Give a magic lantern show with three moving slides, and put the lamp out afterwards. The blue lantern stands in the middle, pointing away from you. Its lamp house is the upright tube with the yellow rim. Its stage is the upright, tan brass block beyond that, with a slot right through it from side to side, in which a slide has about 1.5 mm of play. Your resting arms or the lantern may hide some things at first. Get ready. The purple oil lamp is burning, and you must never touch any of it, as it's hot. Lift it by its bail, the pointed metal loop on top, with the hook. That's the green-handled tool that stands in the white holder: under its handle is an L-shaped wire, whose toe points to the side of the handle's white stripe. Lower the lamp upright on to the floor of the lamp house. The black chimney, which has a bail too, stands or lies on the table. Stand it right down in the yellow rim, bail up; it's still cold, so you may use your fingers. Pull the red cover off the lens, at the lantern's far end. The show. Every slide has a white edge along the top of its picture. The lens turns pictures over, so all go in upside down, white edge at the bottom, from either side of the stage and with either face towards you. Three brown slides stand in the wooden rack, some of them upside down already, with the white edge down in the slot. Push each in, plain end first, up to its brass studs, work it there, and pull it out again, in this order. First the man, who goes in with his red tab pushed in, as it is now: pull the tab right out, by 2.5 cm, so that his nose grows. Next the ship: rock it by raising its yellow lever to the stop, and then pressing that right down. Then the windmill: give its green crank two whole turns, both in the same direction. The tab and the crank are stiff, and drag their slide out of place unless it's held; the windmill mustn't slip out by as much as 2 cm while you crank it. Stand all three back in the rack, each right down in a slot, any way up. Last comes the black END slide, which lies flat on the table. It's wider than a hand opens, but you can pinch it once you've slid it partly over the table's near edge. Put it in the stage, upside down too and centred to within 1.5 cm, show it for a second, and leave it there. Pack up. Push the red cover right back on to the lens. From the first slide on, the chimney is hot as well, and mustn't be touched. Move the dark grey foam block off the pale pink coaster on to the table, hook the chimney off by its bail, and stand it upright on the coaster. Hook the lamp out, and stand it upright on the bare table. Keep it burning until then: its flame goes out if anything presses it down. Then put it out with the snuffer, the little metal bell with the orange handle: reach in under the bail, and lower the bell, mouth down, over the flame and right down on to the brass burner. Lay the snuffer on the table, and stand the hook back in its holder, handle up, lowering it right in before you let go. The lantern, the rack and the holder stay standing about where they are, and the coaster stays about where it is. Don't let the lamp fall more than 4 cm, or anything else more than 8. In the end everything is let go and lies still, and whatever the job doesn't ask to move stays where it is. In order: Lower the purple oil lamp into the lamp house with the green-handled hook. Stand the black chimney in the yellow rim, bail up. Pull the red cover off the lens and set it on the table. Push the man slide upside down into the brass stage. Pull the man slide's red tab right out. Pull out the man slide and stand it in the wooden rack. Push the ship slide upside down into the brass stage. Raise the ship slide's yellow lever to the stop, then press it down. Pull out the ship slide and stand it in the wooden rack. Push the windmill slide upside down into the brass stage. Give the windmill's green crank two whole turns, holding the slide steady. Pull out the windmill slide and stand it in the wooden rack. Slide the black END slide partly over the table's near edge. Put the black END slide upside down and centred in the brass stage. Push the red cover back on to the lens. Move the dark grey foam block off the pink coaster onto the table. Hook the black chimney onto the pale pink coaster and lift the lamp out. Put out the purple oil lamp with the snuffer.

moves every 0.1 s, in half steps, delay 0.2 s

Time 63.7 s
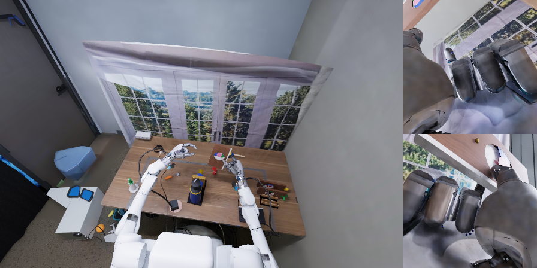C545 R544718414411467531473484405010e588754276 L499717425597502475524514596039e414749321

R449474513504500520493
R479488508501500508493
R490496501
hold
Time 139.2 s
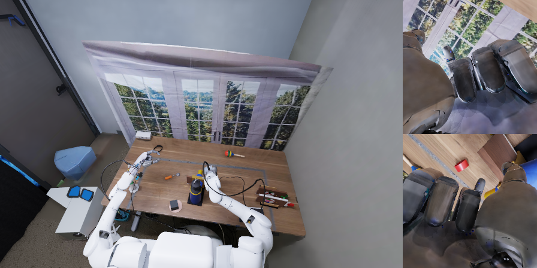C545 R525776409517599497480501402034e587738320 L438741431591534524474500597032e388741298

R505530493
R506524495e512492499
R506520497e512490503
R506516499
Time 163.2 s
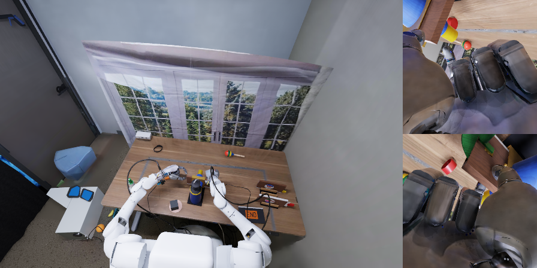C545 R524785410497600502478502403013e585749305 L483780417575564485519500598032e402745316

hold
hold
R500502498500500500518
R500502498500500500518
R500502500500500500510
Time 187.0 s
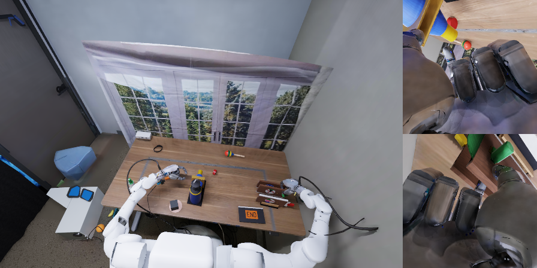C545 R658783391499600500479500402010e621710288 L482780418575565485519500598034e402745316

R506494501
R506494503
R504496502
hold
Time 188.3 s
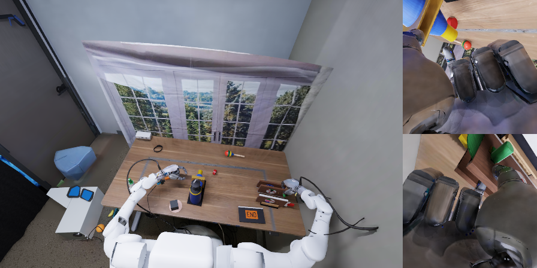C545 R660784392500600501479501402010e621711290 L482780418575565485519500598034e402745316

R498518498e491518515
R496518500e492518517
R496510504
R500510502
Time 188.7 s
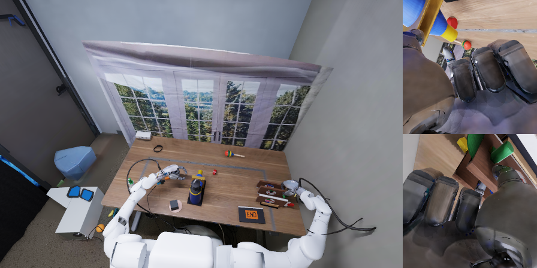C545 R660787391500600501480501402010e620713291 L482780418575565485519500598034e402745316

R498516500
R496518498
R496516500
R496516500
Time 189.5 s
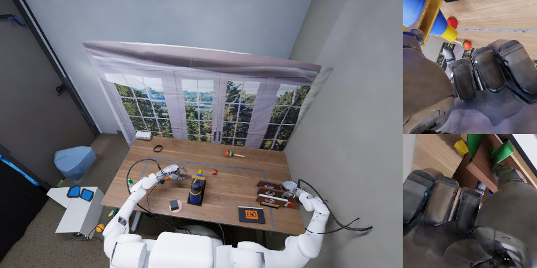C545 R660791392500600502479502402010e619715294 L482780418575565485519500598034e402745316

R496510500
R500500500
R500500500
hold
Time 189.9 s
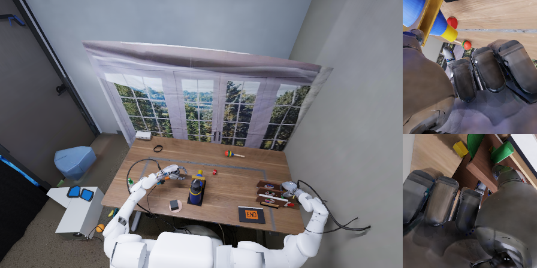C545 R660793392500600502479502402010e618716295 L482780418575565485519500598034e402745316

R496504500
R496504500
R496504500
R498502498
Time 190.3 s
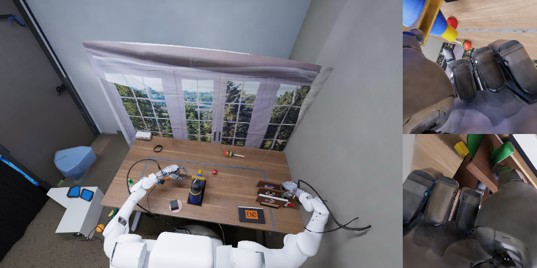C545 R661793392500600502479502402010e618715296 L482780418575565485519500598034e402745316

R498502498
hold
hold
hold
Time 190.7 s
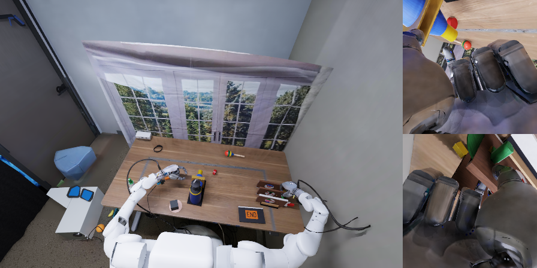C545 R660793392500600501479501402010e618715296 L482780418575565485519500598034e402745316

hold
R500500500502500500514
R500500500502500500508
hold
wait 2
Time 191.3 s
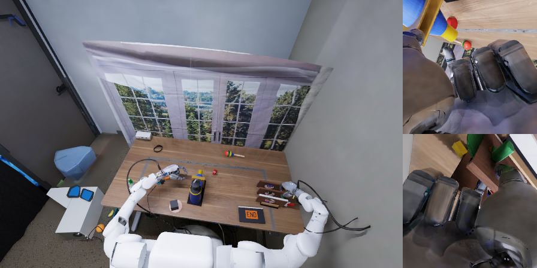C545 R660793392500600502480502402015e618716295 L482780418575565485519500598034e402745316

hold
R502500500500500498515
R502500500500500500515
R500500500500500500509
hold
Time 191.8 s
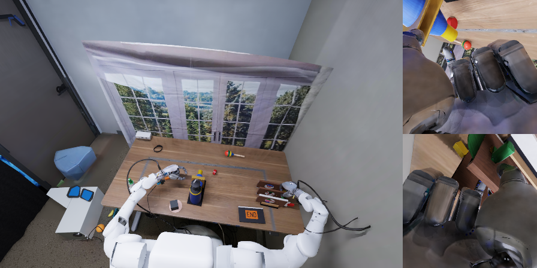C545 R660793392500600502479502402023e618716295 L482780418575565485519500598034e402745316

hold
hold
hold
R500486500
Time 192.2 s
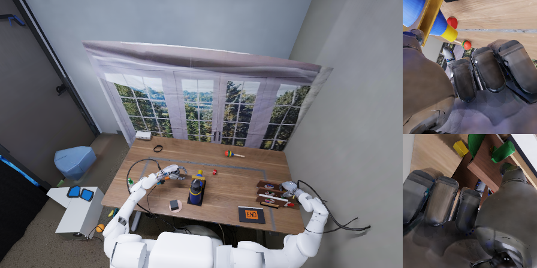C545 R660793392500600502479502402028e618716294 L482780418575565485519500598034e402745316

R500470498
R494444499498500500500
R486432499
R452438500492498505505
R423452497487498509505
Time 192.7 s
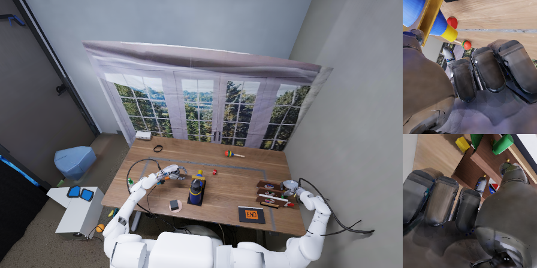C545 R659786392499600501479501402028e620714290 L482780418575565485519500598034e402745316

R393462496483500512505
R381464497481502512500e498514462
R371478496481502510505e493524472
R368484502483506510500
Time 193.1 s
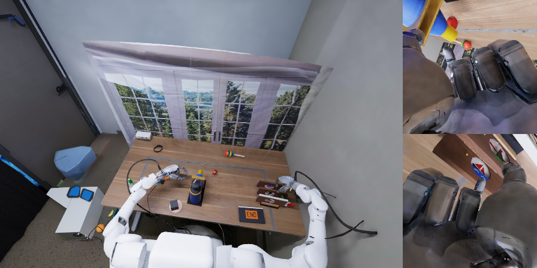C545 R644776391492599491477489403033e621712282 L482780418575565485519500598034e402745316

R377506495483510508500
R384528487484512505500
R401562469486516501500
R412580458488518499500
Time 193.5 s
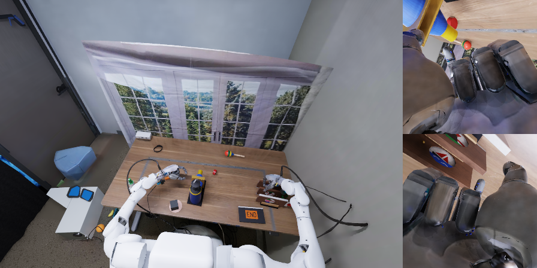C545 R621775391485597479470476408037e620717278 L482780418575565485519500598034e402745316

R431598444490520499500
R442606437492520497500
R460602435494518497500
R466594439496514496500
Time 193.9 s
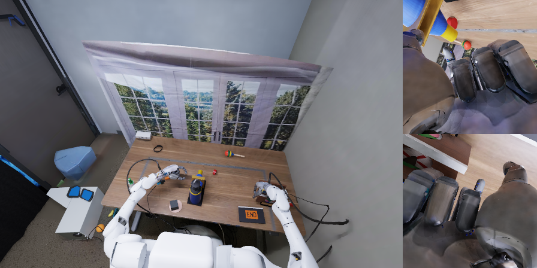C545 R607790383483595475456470415037e617723271 L482780418575565485519500598034e402745316

R480566456498510496500
R483544467498506500500
R493518487
R497508494
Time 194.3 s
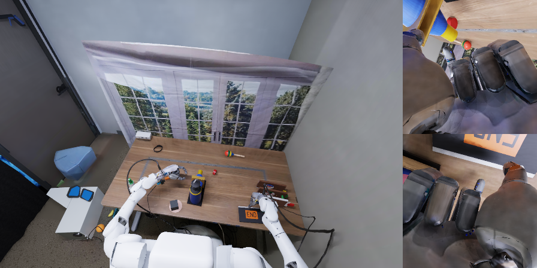C545 R602806373483595474448469421037e613729264 L482780418575565485519500598034e402745316

hold
hold
R498506500
R498512500
R498512500
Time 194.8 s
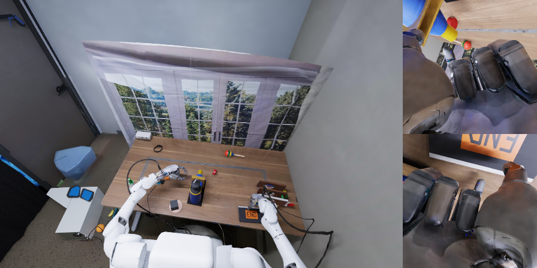C545 R602808372483595474447469421037e612730263 L482780418575565485519500598034e402745316

R498512502
R500512502
R498512500
R498512500
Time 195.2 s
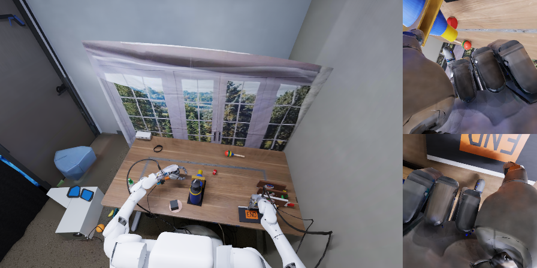C545 R602810372483595474447469421037e612730263 L482780418575565485519500598034e402745316

R498514502
R498510502
R498510502
R500512502
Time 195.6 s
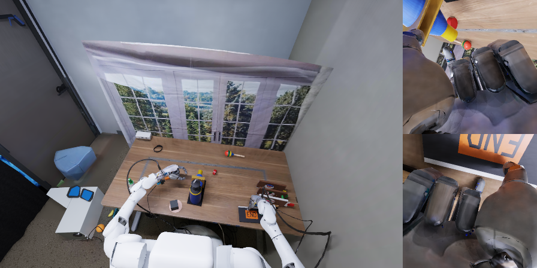C545 R602813372482595474447469421037e612731263 L482780418575565485519500598034e402745316

R500500500
hold
hold
hold
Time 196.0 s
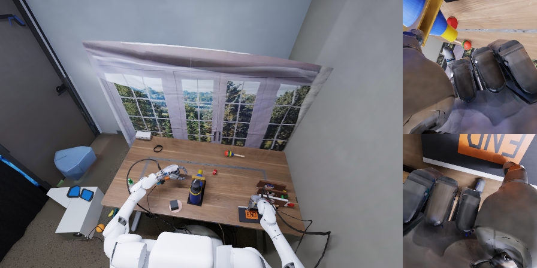C545 R602813372483595474447469421037e611731263 L482780418575565485519500598034e402745316

hold
R501498488
R500498478
R499498464
R496498454
R497500450
R498500456
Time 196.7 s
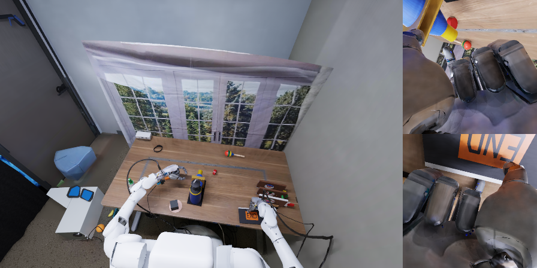C545 R602813367483595475447469421037e611730259 L482780418575565485519500598034e402745316

R499500464
R498500480
R499500484
R499500484
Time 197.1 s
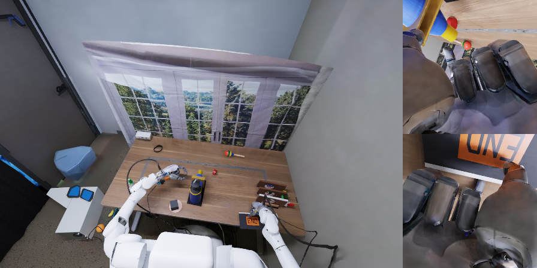C545 R601813359482595474447469421037e610728251 L482780418575565485519500598034e402745316

R498500482
R499500484
R499498486
R497498486
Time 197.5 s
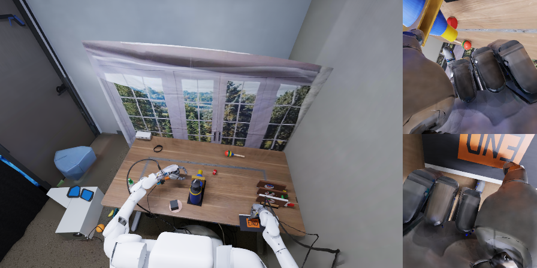C545 R601813356482595474447469421037e610727249 L482780418575565485519500598034e402745316

R497500488
R499500492
hold
hold
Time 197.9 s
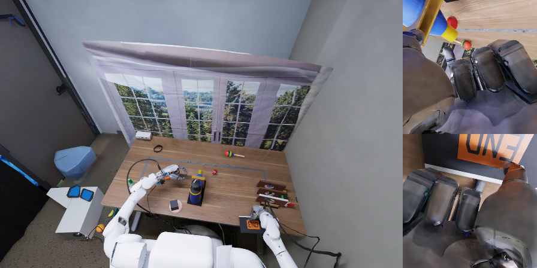C545 R601813354482595474447469421037e609727246 L482780418575565485519500598034e402745316

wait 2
R499484512
R500470522
R492448523504500502500
R483434516510498503500
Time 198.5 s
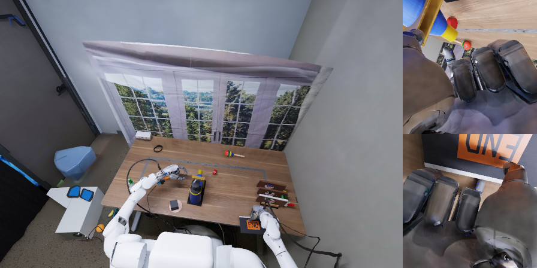C545 R601811354482595474447468421037e609726246 L482780418575565485519500598034e402745316

R452440506525494512500
R426454501536492519500
R411464494540490522500
R409464496542490524500
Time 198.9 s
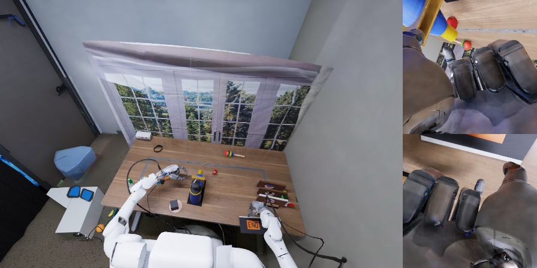C545 R594800358478597486451477416037e607726241 L482780418575565485519500598034e402745316

R409464490539490529500
R408466484537490531500
R410468478533488533500
R411470472530488537500
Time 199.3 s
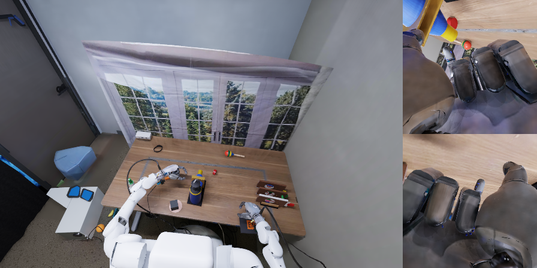C545 R575791358460591513461496408037e596727226 L482780418575565485519500598034e402745316

R415470470524488540500
R416474466522488542500
R422474461516490547500
R426478457511490549500
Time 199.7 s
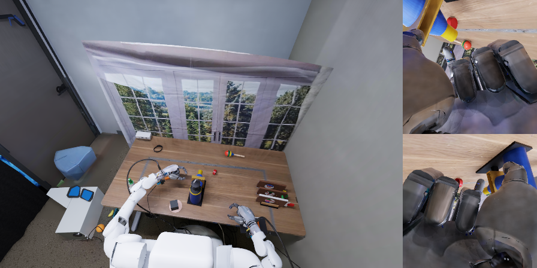C545 R557783353436572527469507405037e590728221 L482780418575565485519500598034e402745316

R433480454505492550500
R439484451501492550500
R451490448495496551500
R459496448488498549500
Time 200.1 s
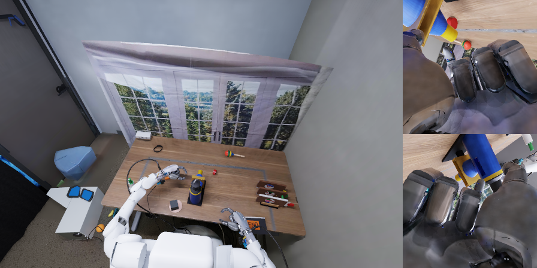C545 R542776344414544526473505404037e587730221 L482780418575565485519500598034e402745316

R469504447484500548500e502498498
R477508446480502548500
R487516451476506546500
R491518451474508545500
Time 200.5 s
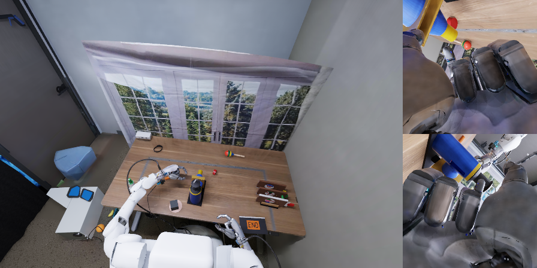C545 R536774335404513525474489404037e586731221 L482780418575565485519500598034e402745316

R500522456474510543500
R506526457472512541500
R513528463471516539500
R517530466471518537500
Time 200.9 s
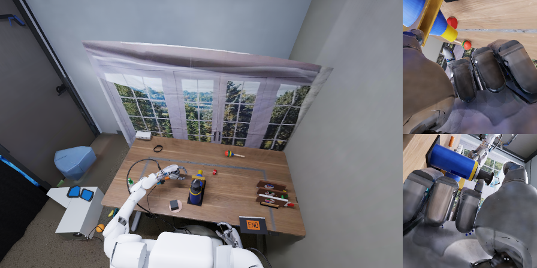C545 R537777327406487533474464410037e585729218 L482780418575565485519500598034e402745316

R521530470471520537500
R526532474471522537500
R528534477471524535500
R533536483473526533500
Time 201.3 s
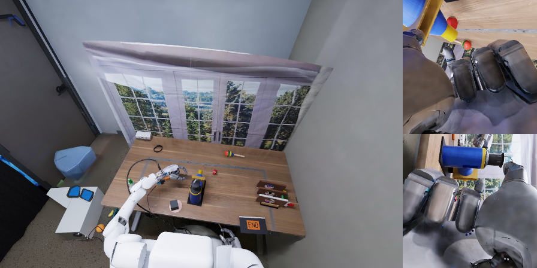C545 R543782321419471551474441424037e583725215 L482780418575565485519500598034e402745316

R537536489473528533500
R539538490473530533500
R541536492475532530500
R544536494475532528500
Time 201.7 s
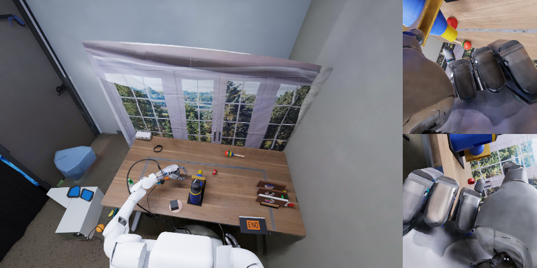C545 R551790319439466571476422443037e582722212 L482780418575565485519500598034e402745316

R548540500475534528500
R551540505474536526500
R553540511476538522500
R556540515478540520500
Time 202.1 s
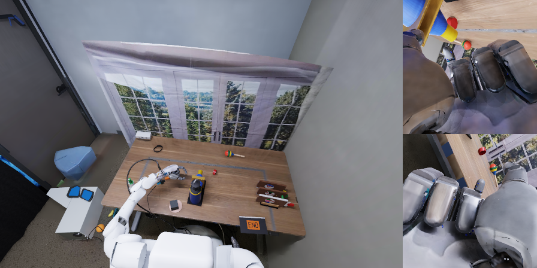C545 R562799318465472589482408464037e579719209 L482780418575565485519500598034e402745316

R560542517480540520500
R560540521480540520500
R558538523480538520500
R554536523482536520500
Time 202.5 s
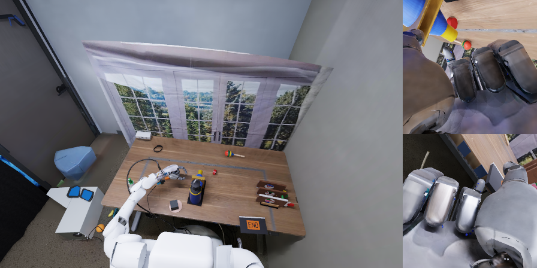C545 R574809320496486599489402485037e575721208 L482780418575565485519500598034e402745316

R542524520487528513500
R528512518493518509500
R511504511498508504500
R505500508
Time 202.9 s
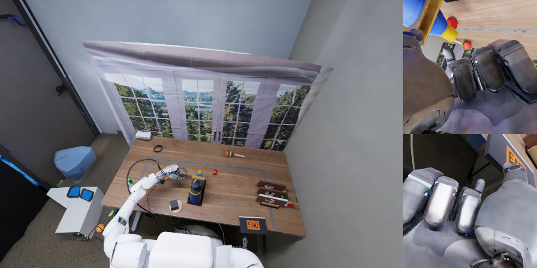C545 R583816322520499598499400499037e572726210 L482780418575565485519500598034e402745316

hold
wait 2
R505500528
R511500553
R510498545
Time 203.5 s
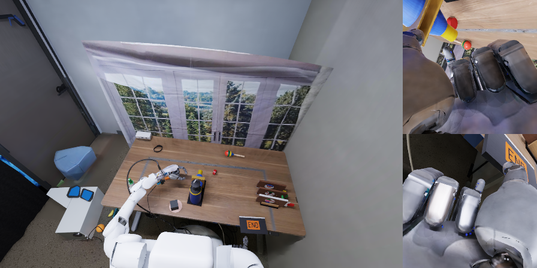C545 R584816324522500598500400500037e571728211 L482780418575565485519500598034e402745316

R510496541
R507502537
R507498533
R503498516500500500462
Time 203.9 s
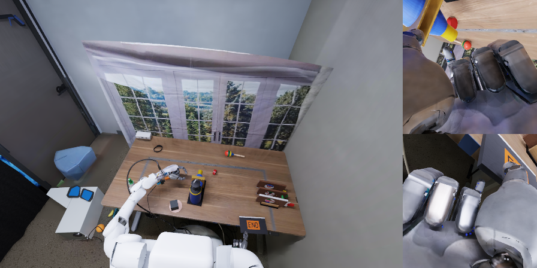C545 R586816332522500597500400500037e572732215 L482780418575565485519500598034e402745316

R500502504500500500462
R500500502500500500490
hold
hold
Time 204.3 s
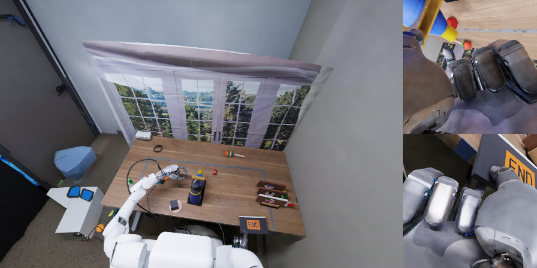C545 R587816335523500597500400500006e573734217 L482780418575565485519500598034e402745316

hold
R498470500
R498440500
R502452502
R502482500
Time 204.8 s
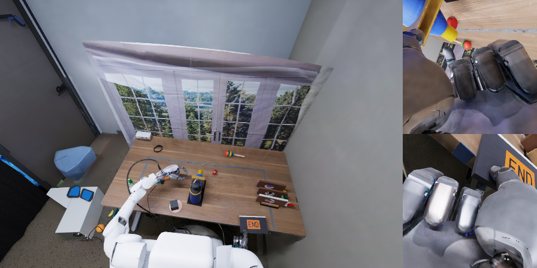C545 R587813335523500597500400500006e573733216 L482780418575565485519500598034e402745316

hold
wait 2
R492494503499492490496
R485486507500486482496
R471480513501480470496
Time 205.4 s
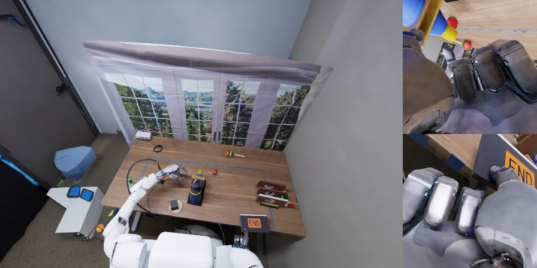C545 R587808335522499598499400499007e574731215 L482780418575565485519500598034e402745316

R461472518500474462496
R458474522500472460496
R462474524500472460496
R466476527498472458496
